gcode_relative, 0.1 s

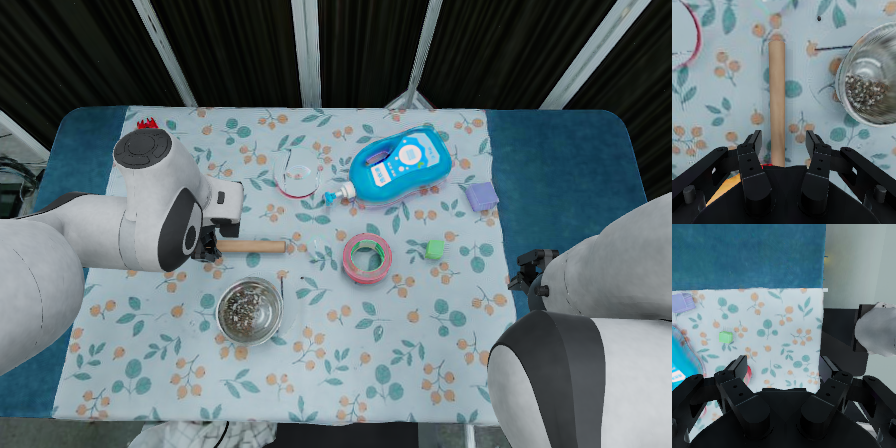R 329 -256 304, -1 -2 -100, -100 1 1, 85. L 505 227 91, 0 -1 -100, -100 -2 0, 54. Camera 241 -16 844, 37 1 -93, 4 -100 0

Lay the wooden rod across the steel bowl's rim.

T2 G91 G1 X0.5 Y-0.1 Z-0.3 A0.0 B0.0 C0.0 S54.0
